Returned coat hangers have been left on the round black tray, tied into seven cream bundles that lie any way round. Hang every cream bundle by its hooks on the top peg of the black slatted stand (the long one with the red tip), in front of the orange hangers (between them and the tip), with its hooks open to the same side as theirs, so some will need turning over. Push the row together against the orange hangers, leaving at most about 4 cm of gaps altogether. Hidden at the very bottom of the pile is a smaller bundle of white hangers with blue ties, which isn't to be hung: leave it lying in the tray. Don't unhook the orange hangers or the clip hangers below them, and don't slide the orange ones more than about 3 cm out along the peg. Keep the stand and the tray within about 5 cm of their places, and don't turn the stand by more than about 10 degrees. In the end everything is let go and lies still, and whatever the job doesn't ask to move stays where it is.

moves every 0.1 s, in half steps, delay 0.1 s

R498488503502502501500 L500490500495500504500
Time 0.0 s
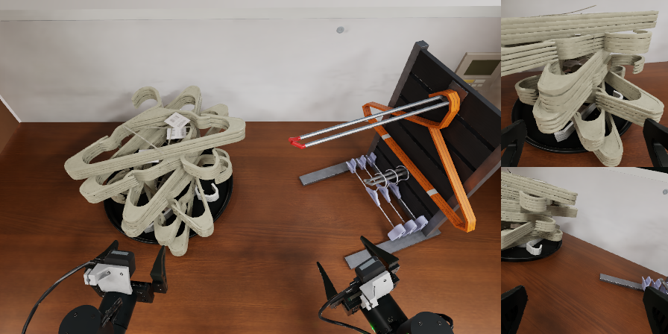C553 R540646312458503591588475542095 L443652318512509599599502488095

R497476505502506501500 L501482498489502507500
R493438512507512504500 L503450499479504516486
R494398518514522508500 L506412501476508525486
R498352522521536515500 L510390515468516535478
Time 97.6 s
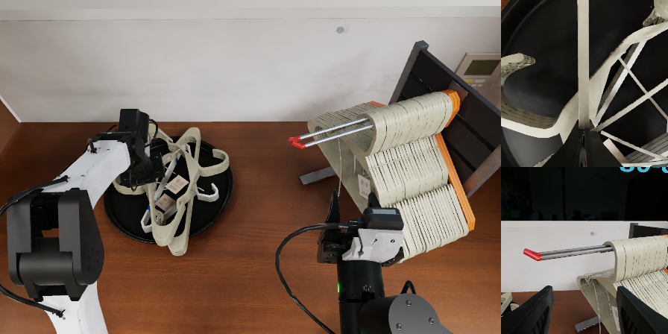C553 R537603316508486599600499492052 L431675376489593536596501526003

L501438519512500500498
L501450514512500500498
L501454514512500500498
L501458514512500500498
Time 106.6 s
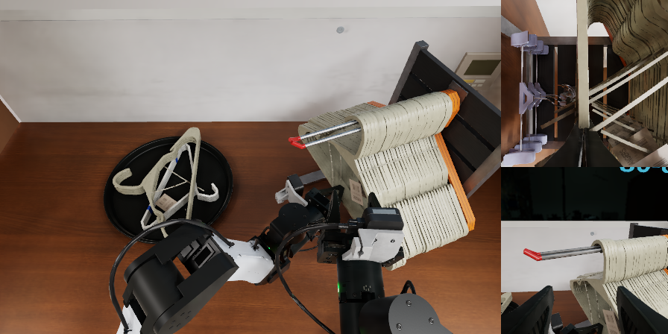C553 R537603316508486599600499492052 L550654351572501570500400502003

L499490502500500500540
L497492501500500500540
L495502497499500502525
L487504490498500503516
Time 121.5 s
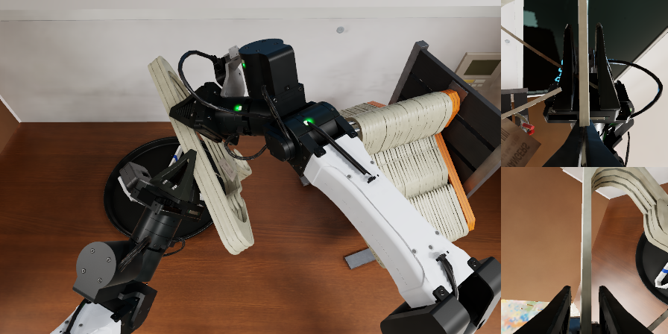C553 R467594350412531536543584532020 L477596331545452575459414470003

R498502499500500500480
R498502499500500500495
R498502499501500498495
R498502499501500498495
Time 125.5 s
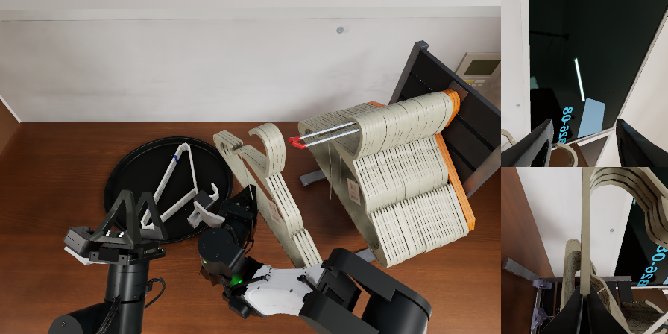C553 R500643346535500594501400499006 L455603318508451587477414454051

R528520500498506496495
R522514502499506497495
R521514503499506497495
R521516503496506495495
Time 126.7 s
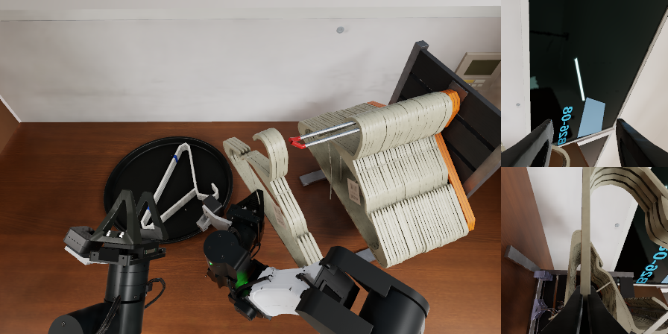C553 R503647346538500593497400502006 L456603317509451587477414454051

hold
R505498503
R509498505500502500495
R522496513502504501495
R534496518
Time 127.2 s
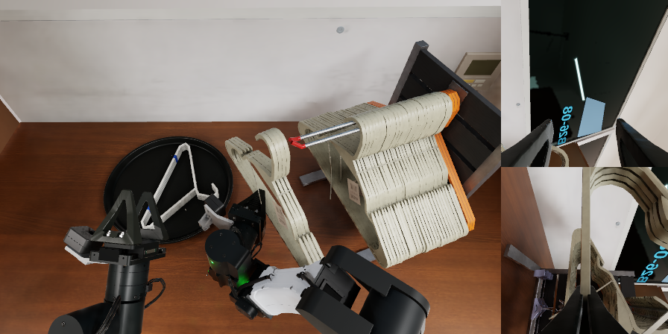C553 R505647346539500592498400501006 L456603317509451587477414454051

R553498524500506500495
R564498529498506499495
R567492532502504501495
R568486535502502504495
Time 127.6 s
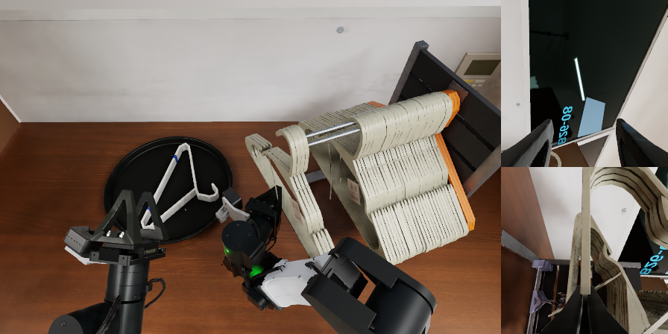C553 R516649350546501589497400503006 L456603317509451587477415454051

R559488537503500502495
R552490538503500502495
R542494532503498502495
R537500528502498501495
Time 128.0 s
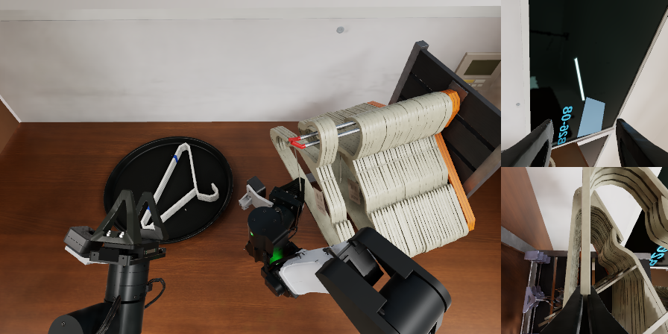C553 R530650356552501586499400502006 L456603317509451587477415454051

R531506523
R529512522
R525520517498494499495
R523526516497494498495
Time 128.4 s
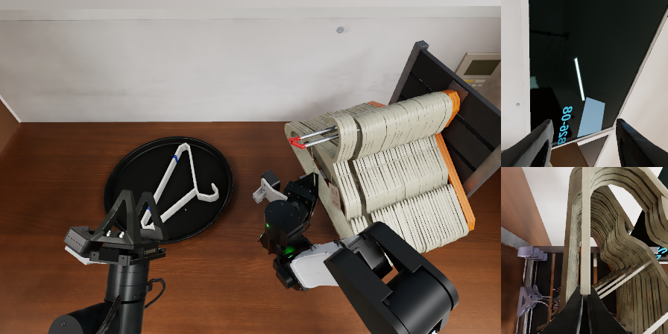C553 R536650359553500585500400500006 L456603317509451587477415454051

R518526513497494498495
R515524514497492498495
R507516511498492499495
R506514510499494497495
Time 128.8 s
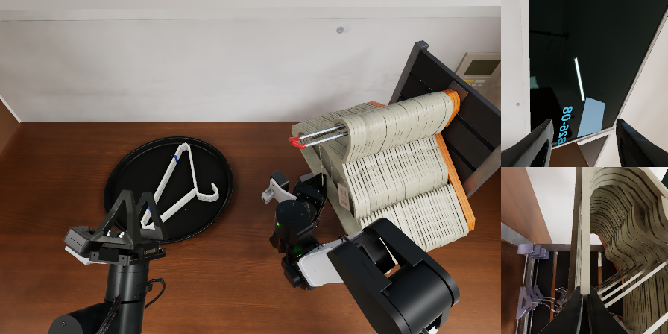C553 R541653360552501585500400501006 L456603317509451587477415454051

R503512506
R501510505
R500510504
R500508504
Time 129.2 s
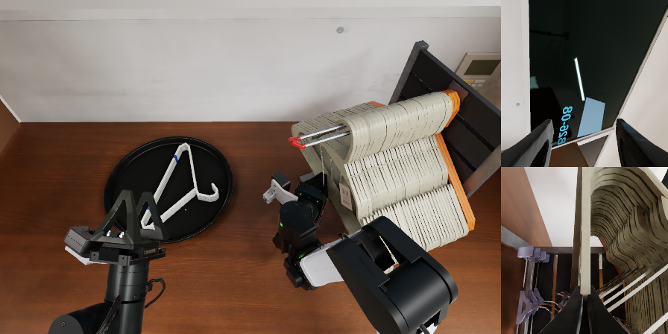C553 R541653361551500586500400500006 L456603317509451587477415454051

R501508503
R501508503
R501508503
R501506503
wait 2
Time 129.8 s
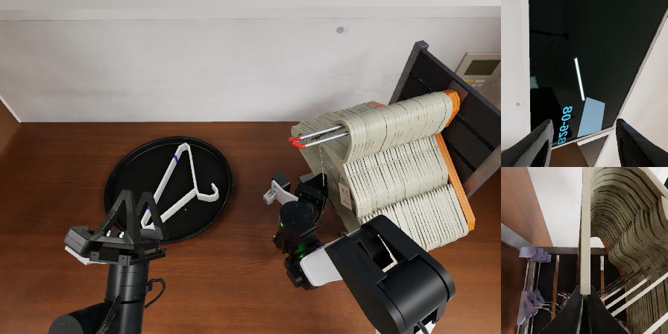C553 R541655361550500586499400501006 L456603317509451587477415454051

hold
R498494499500500500540
R498492499500500500540
R498490499499500502540
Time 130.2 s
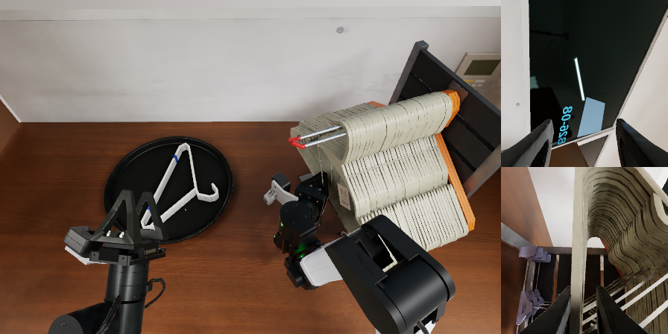C553 R541655361550500586498400502032 L456603317509451587477415454051

R497490498499500502522
R493486491502500504513
R489482487506500506500
R479482469506500506500
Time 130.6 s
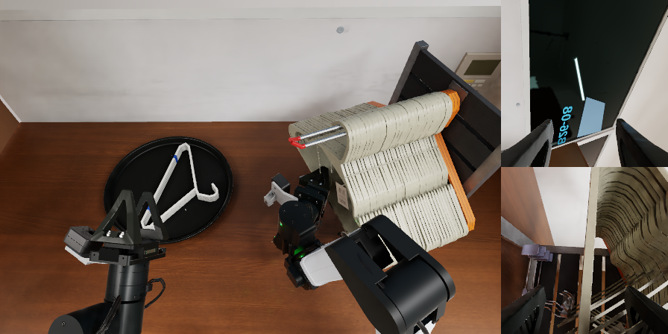C553 R542656361551502586496400504066 L456603317509451587477415454051

R473482452506500506500
R458480434506500506500
R452480423506502506500
R458482425506504506500
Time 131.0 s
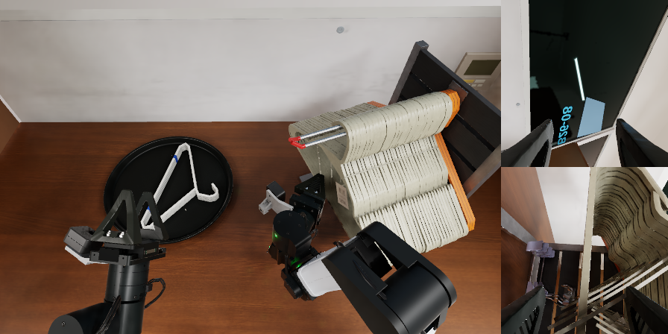C553 R537655355550502587496400504066 L456603317509451587477415454051

R466484427504504505500
R481486442504506505500
R487486455504506505500
R494486471504504505500
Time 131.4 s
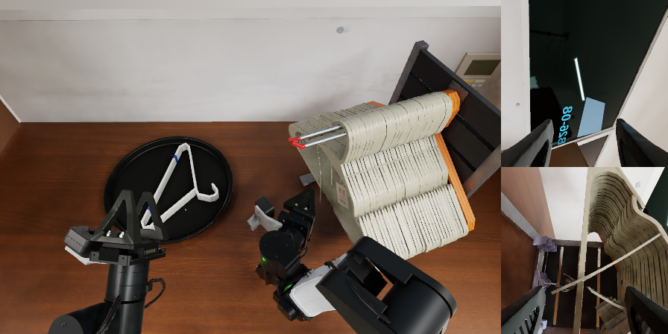C553 R531655345550501587496400503066 L456603317509451587477415454051

R495486481504502505500
R496486486506502506500
R494486487504500505500
R493490489
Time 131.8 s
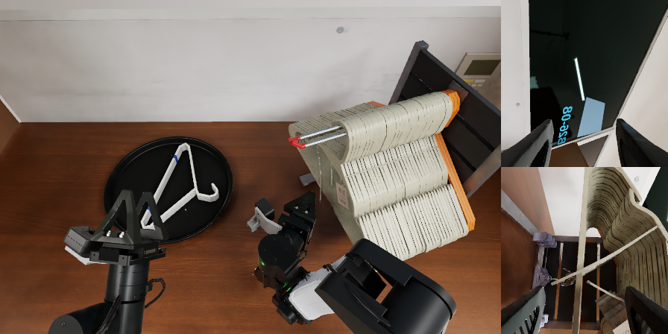C553 R532654344551500586497400502066 L456603317509451587477415454051

R492492490
R495492492
R499496495
hold
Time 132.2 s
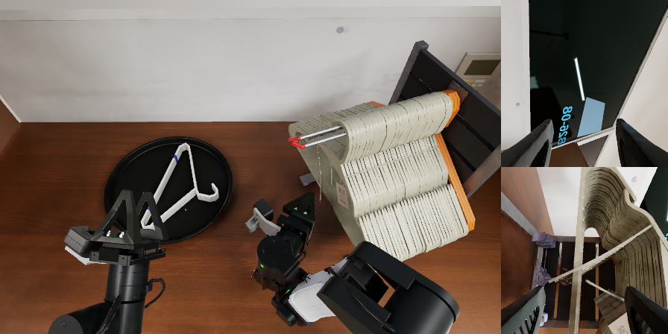C553 R531653343551500586498400502066 L456603317509451587477415454051

hold
hold
hold
hold
